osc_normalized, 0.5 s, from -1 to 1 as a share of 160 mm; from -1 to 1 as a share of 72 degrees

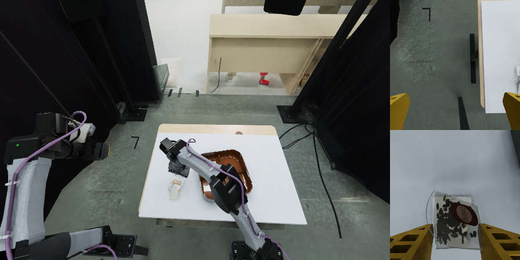R 312 36 80, 6 6 -100, -27 -96 -8, 41. L 278 352 326, 49 -2 -87, -1 -100 1, 93. Camera -46 -70 870, 63 4 -78, 4 -100 -2

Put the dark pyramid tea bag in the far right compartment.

[-0.001, -0.001, 0.000, 0.000, 0.000, 0.000, 0.19, 0.000, 0.000, 0.000, 0.000, 0.000, 0.000, -1.00]
